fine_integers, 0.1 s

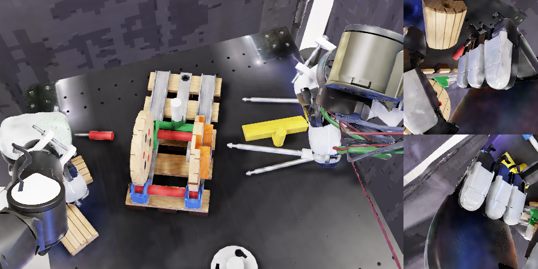R 408 -173 109, -34 35 -87, -82 36 46, 11, tips 33 87 68, 33 51 74, 25 75 6, 39 75 -6, 52 74 -22. L 530 190 23, 7 -26 -96, 97 23 0, 60, tips 21 -110 72, 20 -26 75, 23 -72 9, 39 -70 -3, 56 -67 -12. Camera 171 74 698, 47 -14 -87, -29 -96 0
40758,-17291,10922,15558,-24966,-7444,1108,3331,8742,6828,3333,5063,7361,2460,7476,617,3939,7506,-607,5220,7416,-2233,53015,19024,2273,18128,22851,-2422,5970,2148,-11042,7158,1998,-2622,7455,2273,-7219,877,3925,-7050,-317,5580,-6707,-1215

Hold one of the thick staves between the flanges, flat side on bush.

40755,-17295,10919,15553,-24966,-7441,0,3331,8756,6832,3333,5057,7363,2461,7477,619,3940,7506,-605,5217,7415,-2236,52936,18819,1602,18275,22802,-2504,5649,2152,-11007,7155,2005,-2656,7450,2276,-7220,881,3925,-7050,-317,5580,-6707,-1216
